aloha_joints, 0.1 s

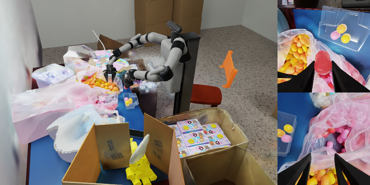R joints -19 66 -23 -121 6 17 -60, 463 -168 212, 19 55 -81, 98 -2 22, 43. L joints -60 36 -77 -107 -37 -23 -44, 352 -74 202, 1 -47 -88, -2 88 -47, 31. Camera 856 1552 1296, -29 -77 -56, -94 35 0
[-1.055, 0.633, -1.345, -1.863, -0.641, -0.395, -0.761, 0.35, -0.325, 1.146, -0.393, -2.119, 0.109, 0.291, -1.039, 0.48]

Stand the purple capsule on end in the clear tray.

[-1.059, 0.551, -1.362, -1.824, -0.655, -0.387, -0.827, 0.28, -0.370, 1.089, -0.419, -2.069, -0.010, 0.345, -1.041, 0.49]
